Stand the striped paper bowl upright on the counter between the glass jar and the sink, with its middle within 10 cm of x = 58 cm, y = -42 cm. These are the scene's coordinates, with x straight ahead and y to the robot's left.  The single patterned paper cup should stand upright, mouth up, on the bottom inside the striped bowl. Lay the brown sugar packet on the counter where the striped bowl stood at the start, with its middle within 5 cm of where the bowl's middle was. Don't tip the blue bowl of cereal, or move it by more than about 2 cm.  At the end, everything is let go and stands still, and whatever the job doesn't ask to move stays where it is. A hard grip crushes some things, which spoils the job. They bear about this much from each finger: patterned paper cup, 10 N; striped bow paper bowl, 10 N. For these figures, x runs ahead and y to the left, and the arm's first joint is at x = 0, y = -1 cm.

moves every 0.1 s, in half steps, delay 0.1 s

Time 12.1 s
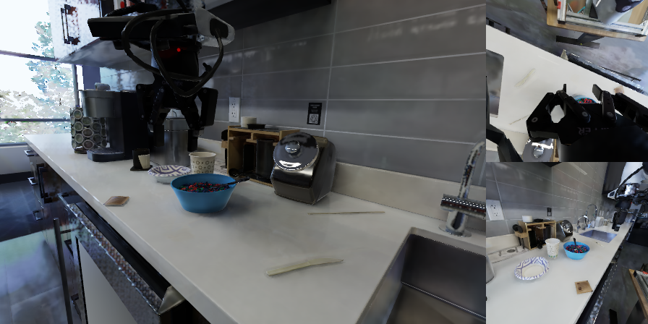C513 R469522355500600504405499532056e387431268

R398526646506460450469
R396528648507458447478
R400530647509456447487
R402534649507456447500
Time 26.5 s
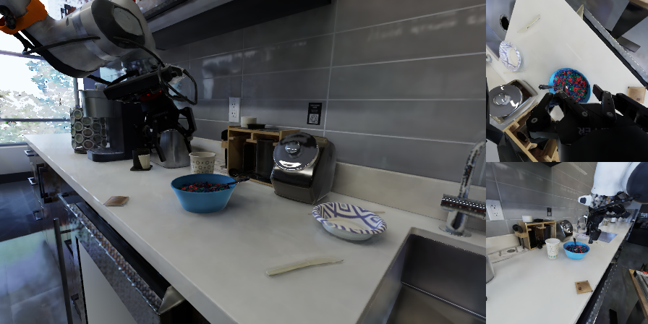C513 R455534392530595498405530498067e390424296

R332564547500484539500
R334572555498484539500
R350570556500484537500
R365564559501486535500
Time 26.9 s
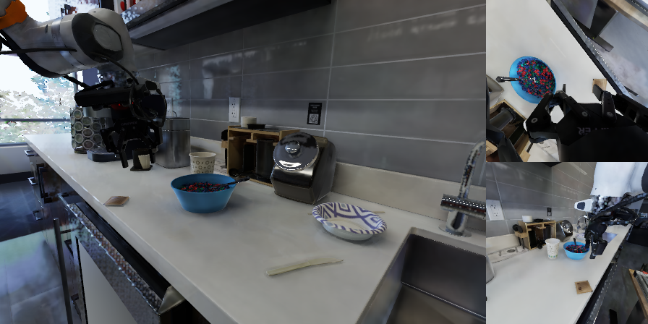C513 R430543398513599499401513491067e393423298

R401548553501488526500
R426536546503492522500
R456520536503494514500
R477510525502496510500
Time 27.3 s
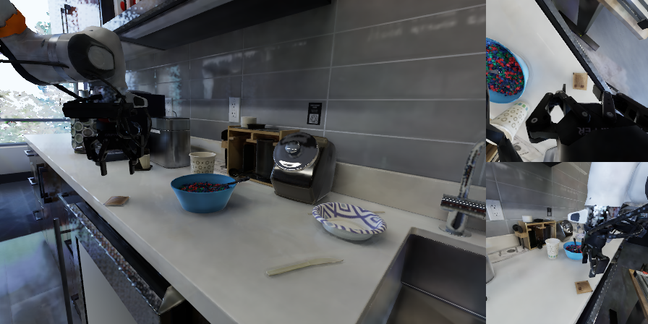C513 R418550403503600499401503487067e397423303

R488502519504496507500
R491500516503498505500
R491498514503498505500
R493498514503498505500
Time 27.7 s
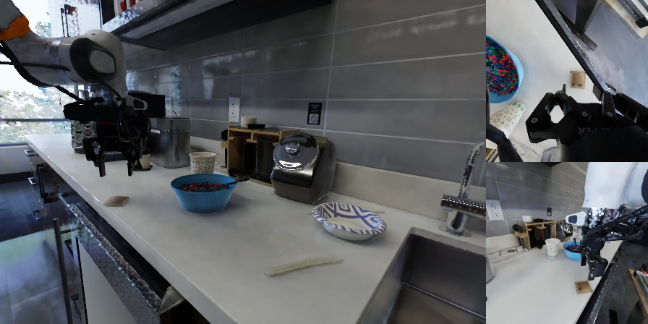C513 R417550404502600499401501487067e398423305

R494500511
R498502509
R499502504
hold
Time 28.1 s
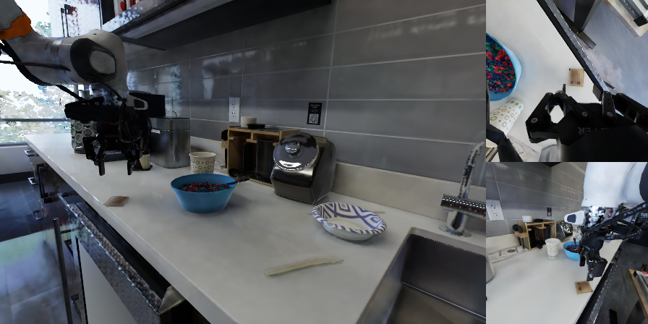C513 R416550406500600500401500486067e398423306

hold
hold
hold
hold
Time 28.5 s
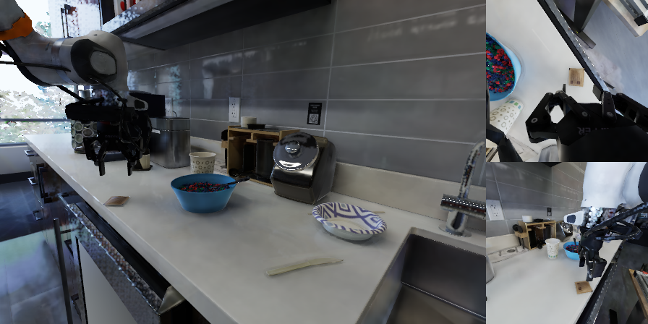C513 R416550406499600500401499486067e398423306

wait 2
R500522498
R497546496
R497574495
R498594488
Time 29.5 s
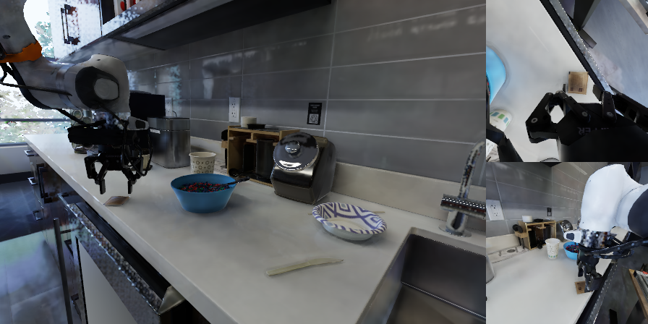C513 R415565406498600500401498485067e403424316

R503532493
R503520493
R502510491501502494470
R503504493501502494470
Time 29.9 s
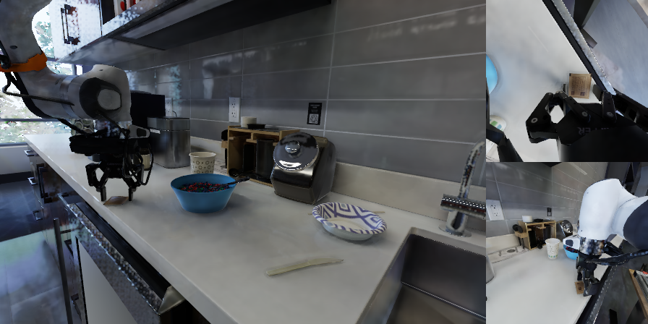C513 R415568406498600500401498485064e405425320

R502506489499502494473
R497508486497500496483
R497510484497500496487
R497510484497500496487
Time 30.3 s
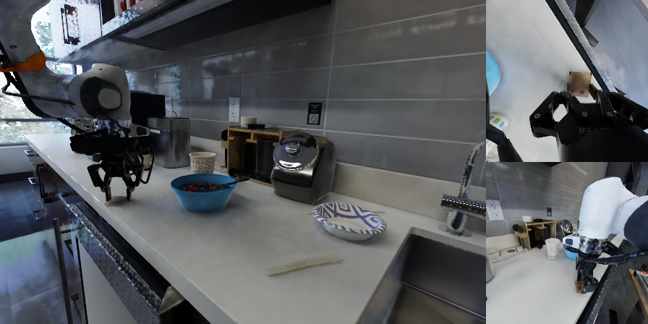C513 R416568407499600501401499485051e405425320

R497510486498502498487
R497510486
R497510486
R497510486
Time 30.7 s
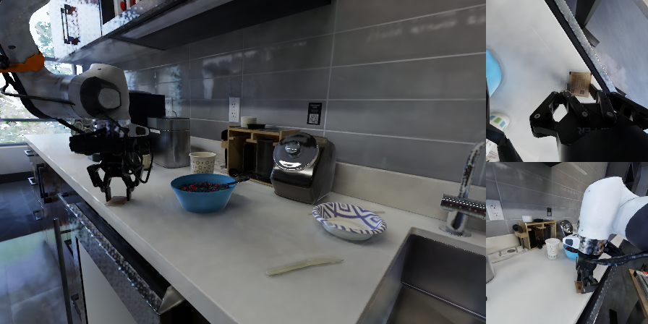C513 R416568407500600501401500485051e405425319

R497510486
R497486486
R497464486
R501424494
R502386502
R502378510
R501384514
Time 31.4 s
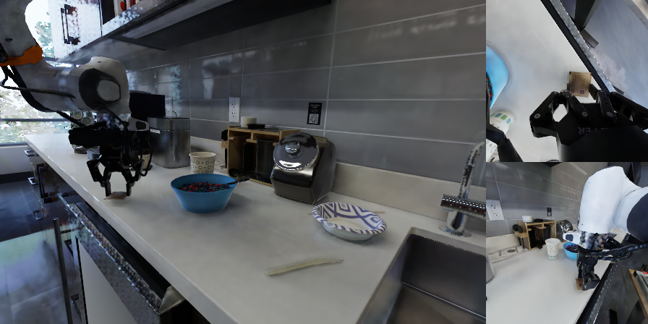C513 R417560407501600500401501487051e402424315

R497418507
R496448501
R496470499499496504490
R495478497499496504490
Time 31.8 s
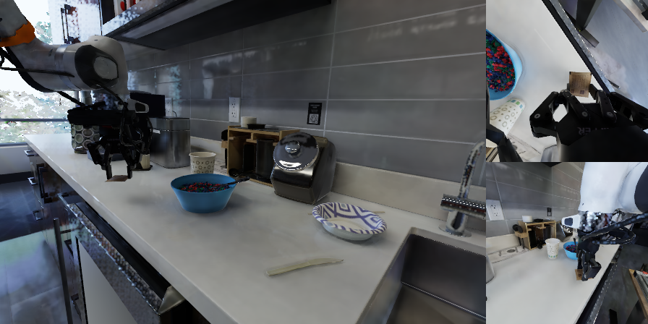C513 R417552408502600501401503487051e399423309

R496480499499496506490
R496480501
R498482500
R500488500
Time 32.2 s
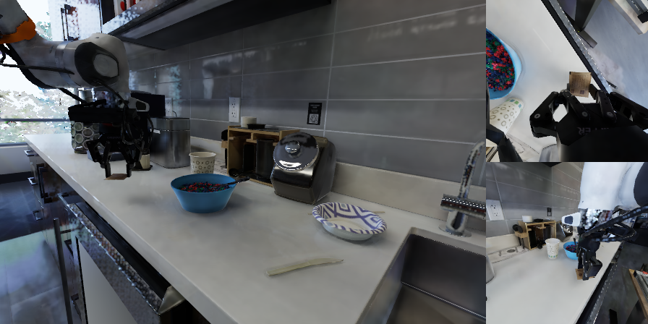C513 R416550408500600500401500485051e399423308

R500496500
hold
hold
R500504500
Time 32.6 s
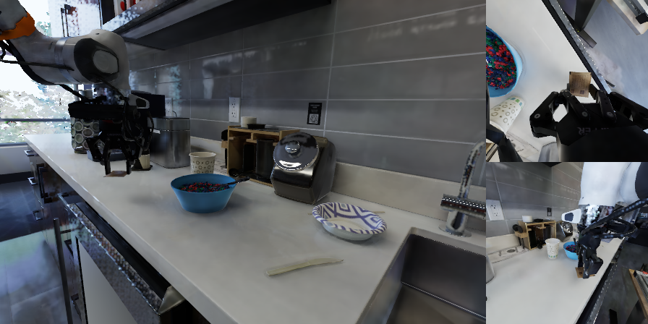C513 R416549408500600500401500485051e399423307

hold
hold
hold
R500504500
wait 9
R490494510500510498490
R477486519500520498490
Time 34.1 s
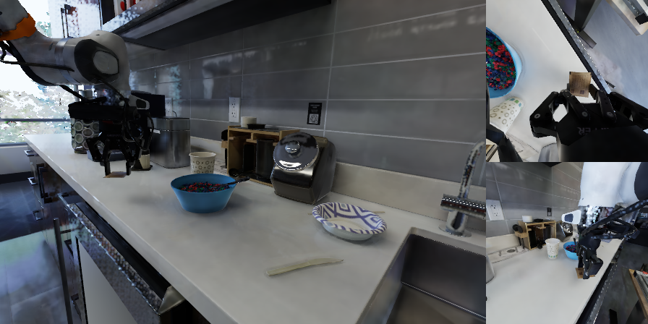C513 R416550408499600500401500486051e399423307

R454474544500540498490
R433460569500556498490
R435456599498570500490
R448458621496578501490
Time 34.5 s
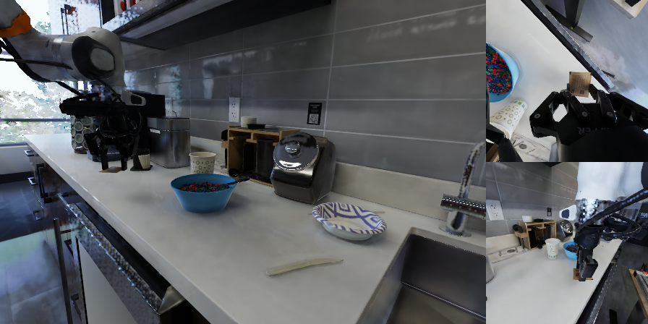C513 R409545414500600502401500510051e399424310

R491476633496582501490
R527494639494584501490
R565514634494584501490
R586524629494584501490
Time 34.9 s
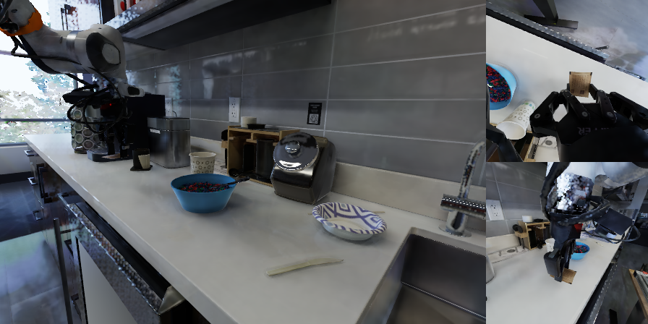C513 R408541432500600502413499550051e405426321

R601532620494586501490
R607536613494586501490
R606548605494582499490
R601558602494578499490
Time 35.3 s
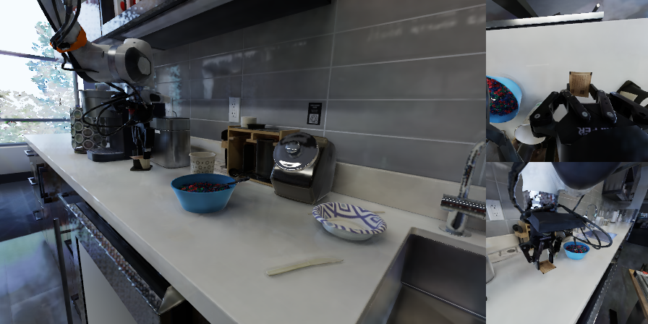C513 R424546447499600502442498581051e415432336

R581578594495554497490
R563592585495530497490
R536588566495514497490
R519576551497506496490
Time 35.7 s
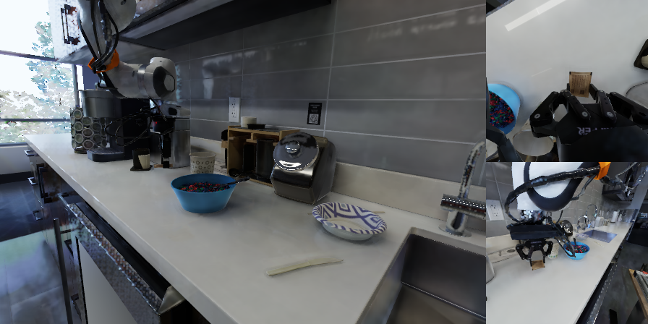C513 R435558456498600499461500592051e422441348

R510558539
R506544529
R505524523503502495514
R506510519503502495513
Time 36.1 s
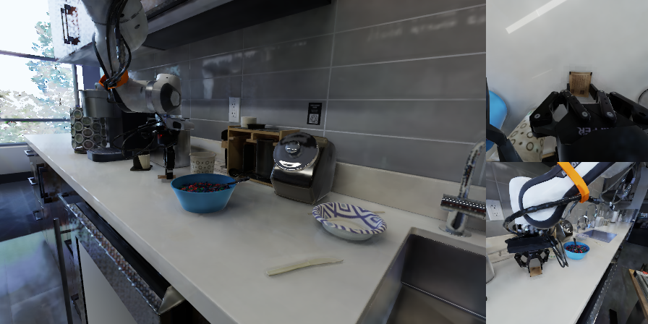C513 R435567459497600498462501593051e424446354

R508502517503500495513
R508498517503500493505
R507498515503500493500
R505500515503500493500
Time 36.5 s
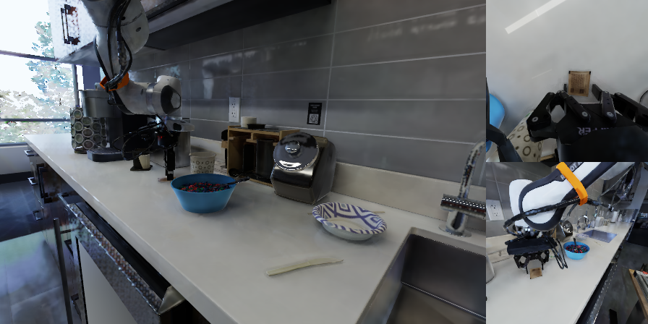C513 R435567459498600498462501593064e424447355

R505500513
R502502510
R503502505
hold
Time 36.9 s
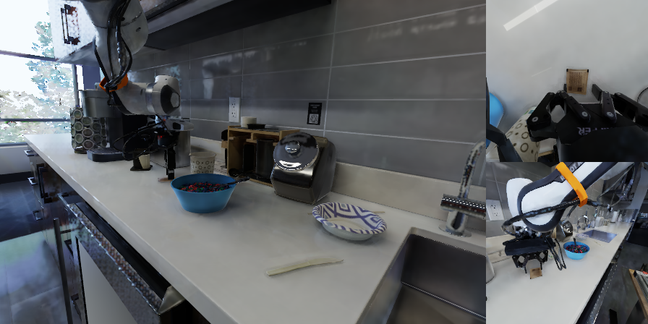C513 R436567461500600499462501593064e424447355

hold
hold
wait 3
R498478498
R499458496
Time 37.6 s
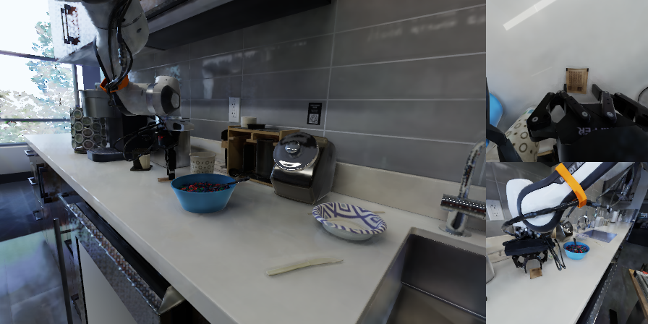C513 R436567461500600500462501593064e423447355

R503430483505504485500
R503408467510508467500
R507394445513512446524
R507390425517514435524
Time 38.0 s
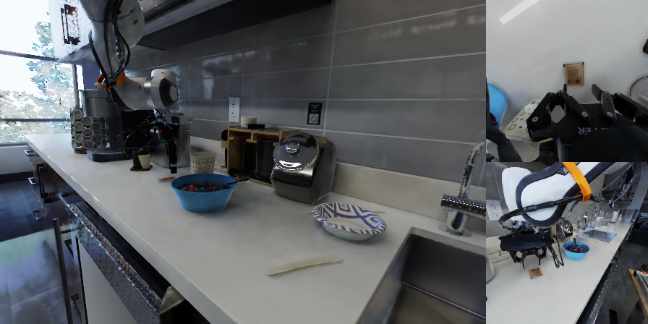C513 R438558463514599504465501594066e420443351

R514398409520516428521
R524406399522516428512
R542418395522516428500
R555428391520516430500
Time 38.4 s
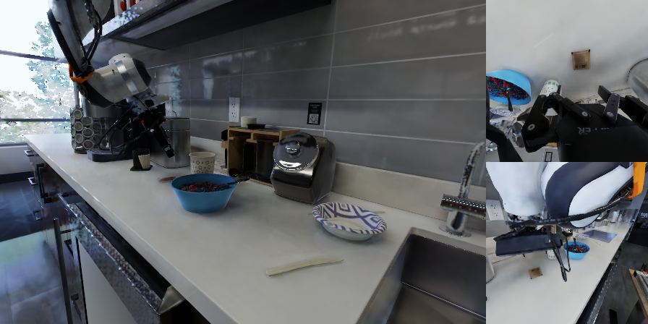C513 R441544455551585512473502596087e410434342

R560442396518516437500
R558454406515514444500
R545466423511512457500
R536476437508510468500
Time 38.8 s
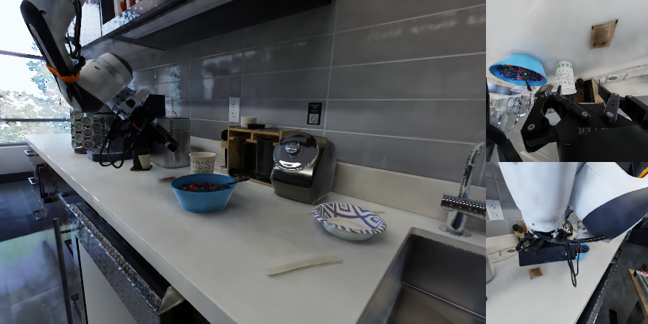C513 R450537446575564516480500598087e407431335

R520482451502506479500
R512486461500504488500
R506488468499502494500
R504488471
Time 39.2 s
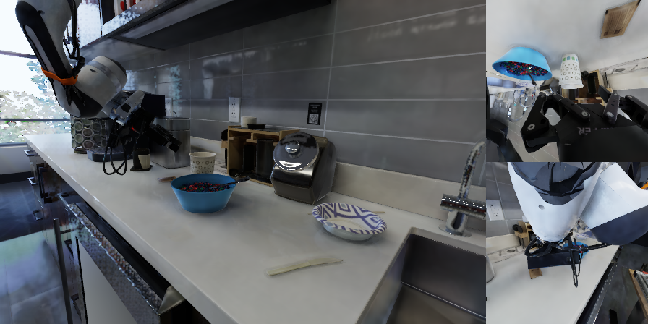C513 R452536443580558515482498598087e406430334

R504488471
R504490471
R503492475
R500494482
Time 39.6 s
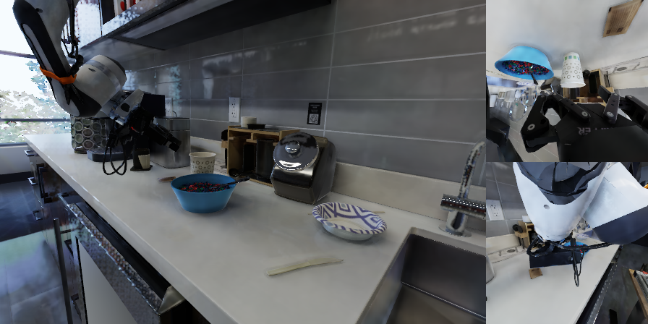C513 R453535441580558515483499598087e406430333

R500496490
hold
hold
R501502504
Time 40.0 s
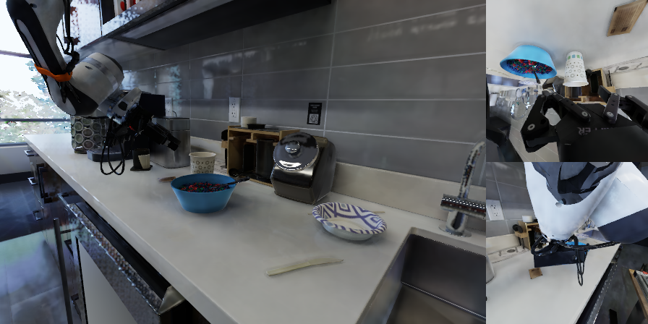C513 R452534439581557515483499598087e406429331

R501502504
R501502504
R501502504
R501502504
R501502504
R501502504
R501502504
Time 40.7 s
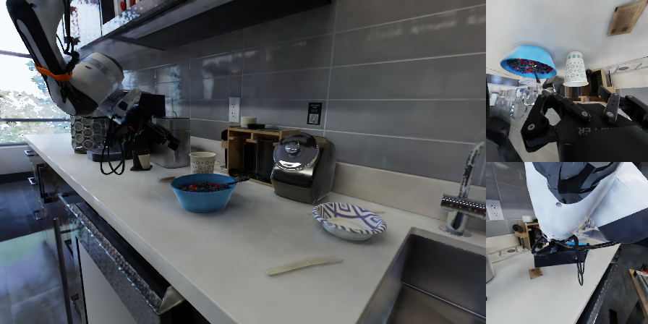C513 R453534439581557515482500598087e406429331

R501502504
R501502504
R499502504
R499502504
R499502504
R499502504
R501502504
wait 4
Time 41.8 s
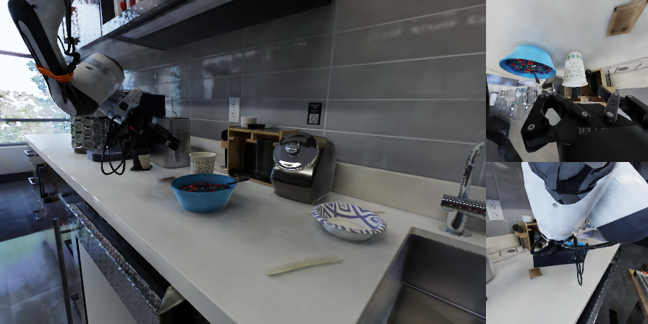C513 R453535440581558514483500598087e406429333

hold
R513516501
R524532505
R543558511
R559580518
R557582521
R554574522
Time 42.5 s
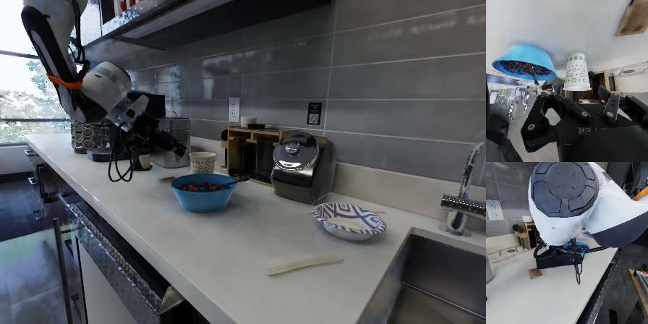C513 R460543440582556513483503598087e408432337

R543558522
R535544521505500503500
R533532520507500503500
R532526518507498505500
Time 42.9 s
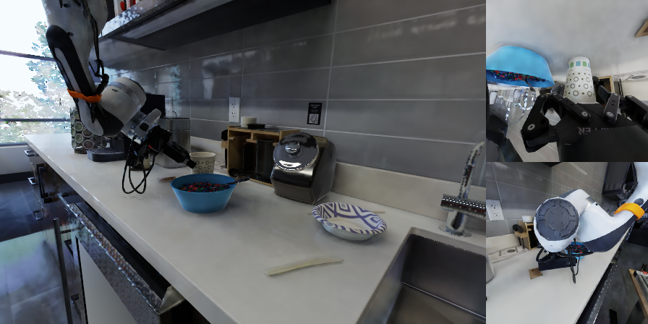C513 R467550441582556512483504599087e410435343

R528514515507498505500
R524504509507498505500
R514500507507498505500
R506502507505498505500
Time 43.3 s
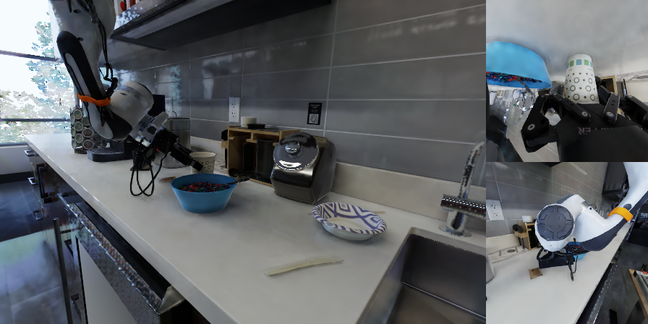C513 R471550442582556512483503599087e412436345

R499504504505498505493
R497504505505498505493
R497506505505498505495
R497506505505498505500
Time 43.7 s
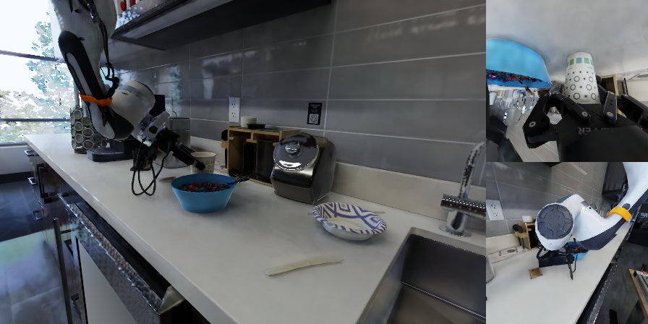C513 R471550443582556513483502599080e412436345

R498504502
hold
hold
R497500496
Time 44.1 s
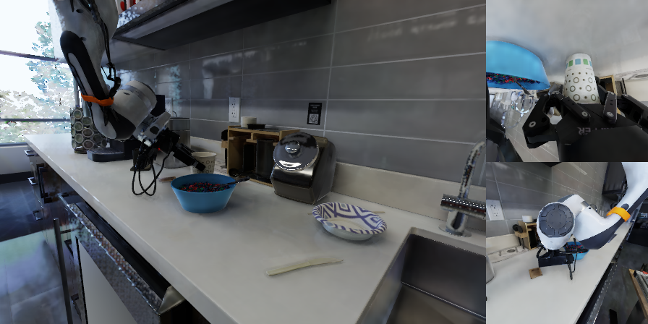C513 R472551444581557514483500598080e412436345

R495500497
R495500497
R495488495
R493478495
R493464495
R491454494
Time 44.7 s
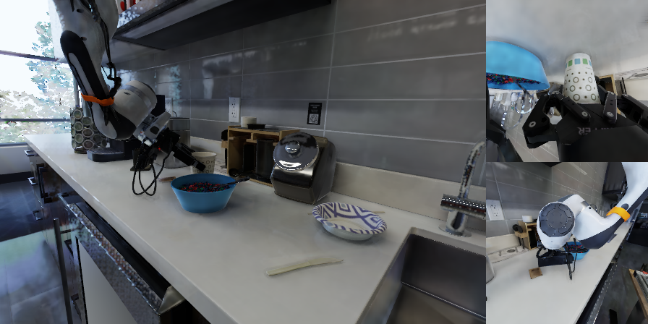C513 R472550444581557515483499598080e412436344

R489432488
R488416482
R487400476494500501500
R488388470494502501500
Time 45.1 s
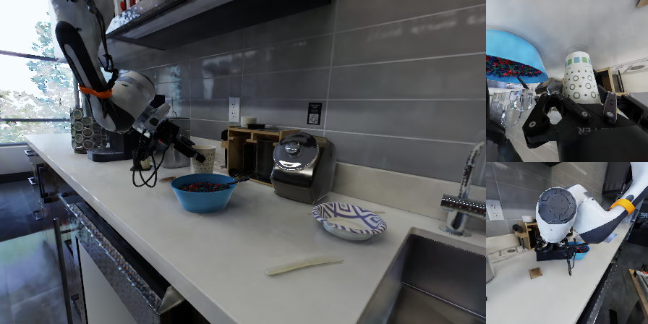C513 R471541445580557517482497598080e411433339

R487404468492502500500
R489422466492504500500
R490454469492504500500
R490478471492504500500
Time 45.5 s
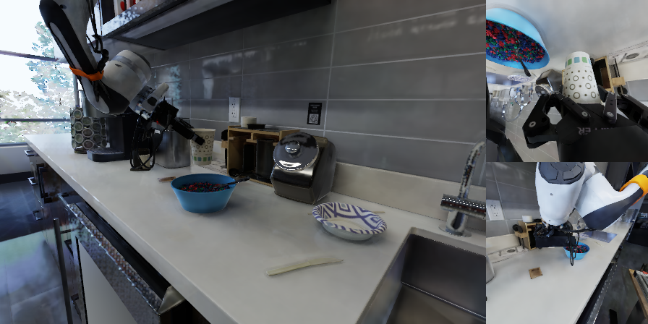C513 R470528444580557518481496598080e410429332

R493492475492504500500
R493496477492504500500
R494494479492504500500
R494492481492504500500
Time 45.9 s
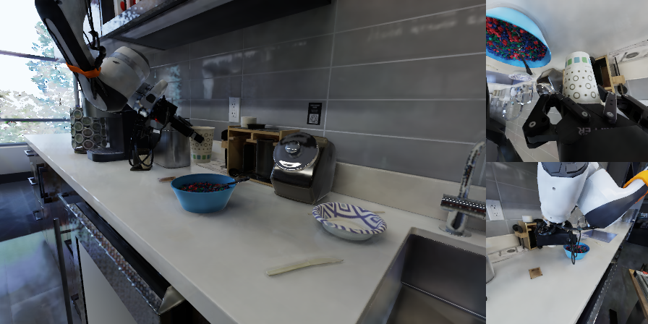C513 R470528443580557517481497598080e410429331

R495492485494502499500
R496492491
R499496494
hold
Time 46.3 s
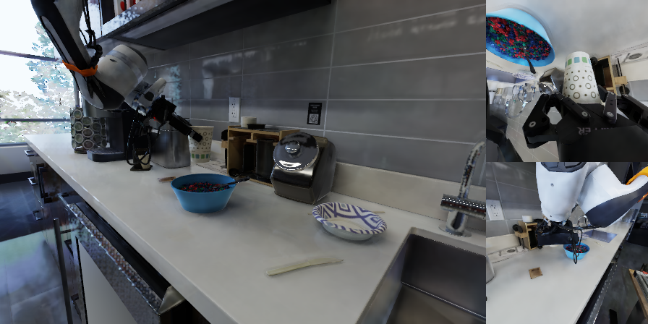C513 R470527441581557515482500598080e409428330

hold
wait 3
R507492484500502500500
R515484464
R533470422500506500500
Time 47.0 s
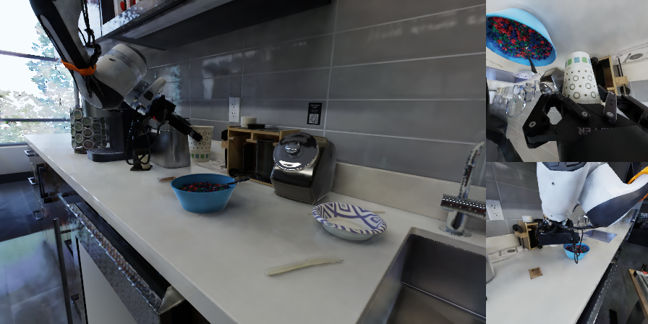C513 R470527440581557514483501599080e409428327

R552456385500508502500
R576452355500510502500
R591452338502512502500
R603464338503510504500
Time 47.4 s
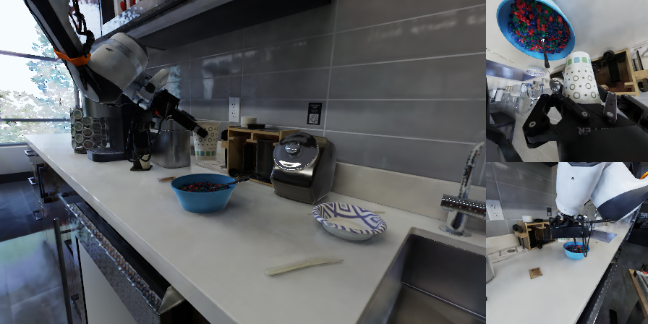C513 R480521423582556507490502599080e408425317

R611478346505506503500
R622494360504504501500
R630506371504504501500
R637516384502504502500
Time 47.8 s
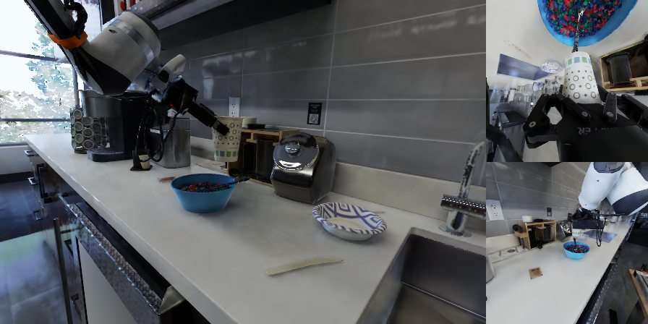C513 R498518399582557501498502600080e408423303

R642522395502504502500
R651528409502504502500
R659532422502506502500
R672540442502506500500
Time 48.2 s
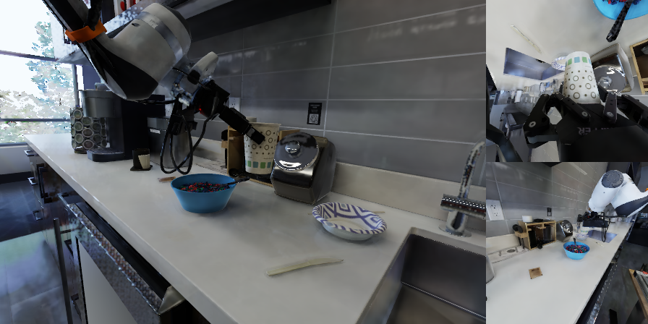C513 R519521381582558497503501600080e411423302

R686546461502506500500
R697552484502506500500
R702560497502508498500
R682572509502506498500
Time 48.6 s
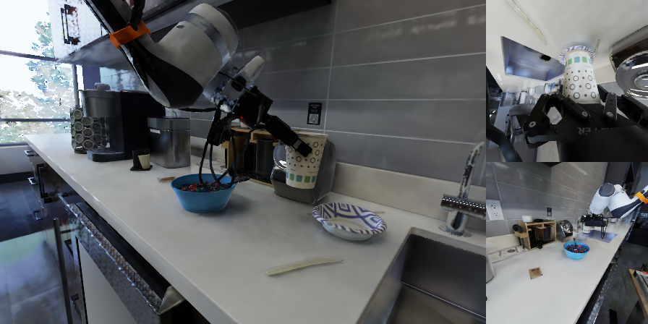C513 R543525372581558492509501600080e420426311

R661582518
R619582522
R588574520
R557552519
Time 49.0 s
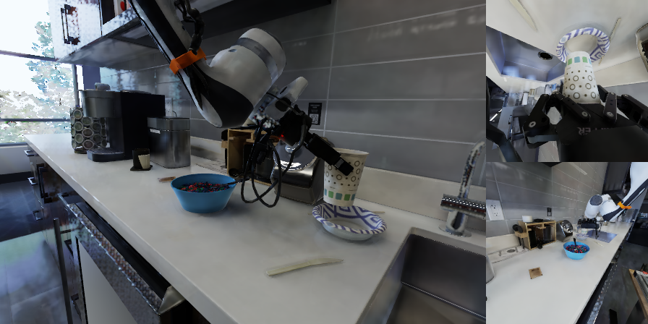C513 R560534372581558489512502599080e431431324

R538532517504496497500
R527516513504496497500
R522510510504496499500
R518508508504494499500
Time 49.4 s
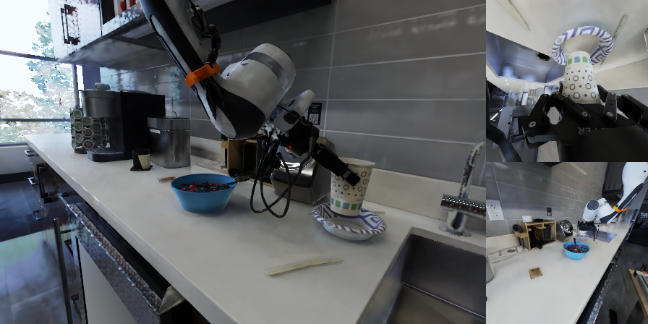C513 R562537373581558488513502599080e435434328

R518510508504494499500
R515510505
R513510503
R507506503
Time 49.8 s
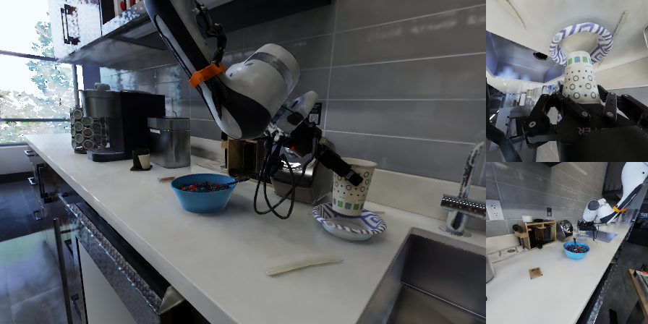C513 R564538373581558491511501599080e436435328

R503502504
hold
hold
R498498498
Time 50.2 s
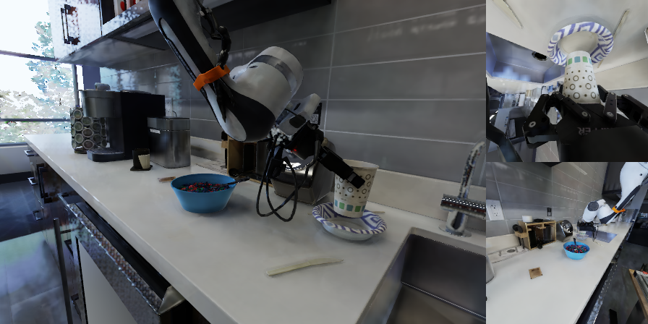C513 R565539374581557492510500599080e437436329

R496498499
R496498499
R496498499
R496498499
R496498499
R496498499
R496498499
R496498499
R496498499
R496498499
R496498499
R496498499
R500518498
R504536499
R504548499
R509556502
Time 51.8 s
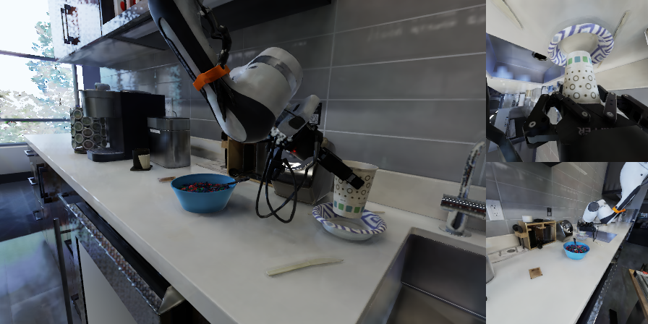C513 R564540373582557492510500599080e437436330

R511560504
R511558506
R514554507
R517548511
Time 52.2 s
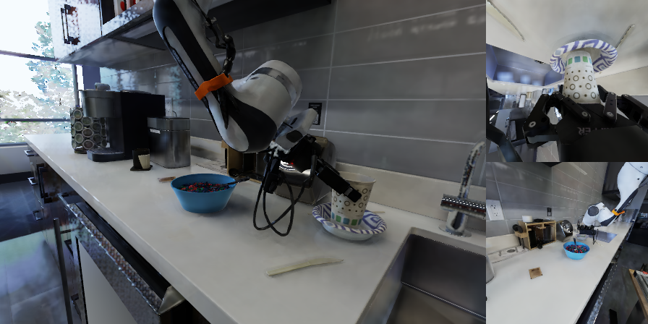C513 R563547372581558491511501599080e439438332

R517536513
R517526515
R513518514500500500507
R510514510500500500507
